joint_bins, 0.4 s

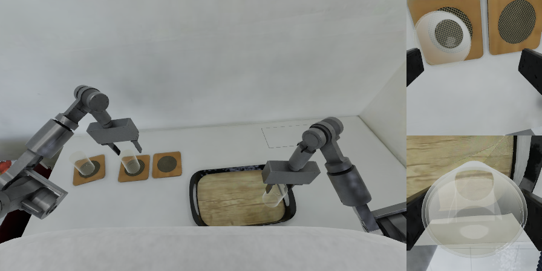R joints 134 -71 -117 -93 41 123 34, 394 -297 149, -1 3 -100, 0 -100 -3, 67. L joints -126 -79 126 -84 -37 102 -38, 569 324 175, 1 -16 -99, 1 -99 16, 94. Torso joints 344. Base. Head 0 50. Camera 60 -2 871, 65 -1 -76, -1 -100 0

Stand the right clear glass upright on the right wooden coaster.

121 124 163 130 161 115 125 164 150 131 93 98 89 118 135 254 128 128 128 128 128 128
